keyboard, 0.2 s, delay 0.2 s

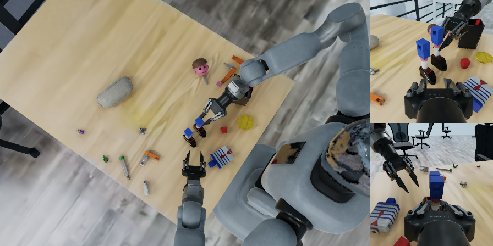R 43 1260 285, -67 50 -54, -63 0 78, 22. L 24 1285 171, 6 58 81, 100 0 -7, 43. Camera 1356, -1 97 22, 100 1 0

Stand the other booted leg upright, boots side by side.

R> a1 f3 s1 x22 L> x1
